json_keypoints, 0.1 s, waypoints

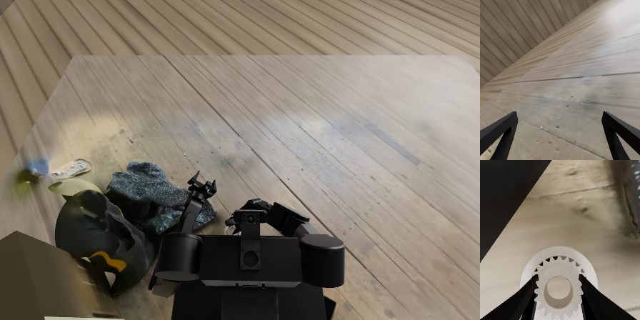R 277 84 53, -32 54 -78, 88 47 -3, 41. L 451 206 322, 96 -24 -14, -28 -80 -52, 87. Camera -152 13 1442, 53 2 -85, 1 -100 -2
{"right": {"points": [315.5, 19.7, 146.2, 250.4, 70.1, 53.8, 303.7, 98.8, 51.8]}, "left": {"points": [336.1, 235.0, 338.6, 436.4, 163.0, 293.5, 466.2, 249.2, 349.6]}}

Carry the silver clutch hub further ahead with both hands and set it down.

{"right": {"points": [366.1, -27.7, 241.3, 345.1, 57.7, 159.0, 364.9, 60.6, 159.4]}, "left": {"points": [372.7, 250.4, 271.7, 429.5, 146.3, 223.9, 456.3, 160.1, 306.5]}}
